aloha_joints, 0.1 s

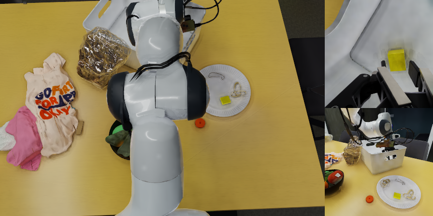R joints -5 41 -5 -83 -9 132 -2, 738 -161 41, 9 -20 -97, 4 98 -20, 39. Camera -2 -5 1014, 40 -5 -92, -14 -99 0
[-0.094, 0.722, -0.096, -1.452, -0.149, 2.303, -0.043, 0.45]

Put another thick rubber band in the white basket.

[-0.093, 0.719, -0.096, -1.448, -0.149, 2.290, -0.044, 0.45]
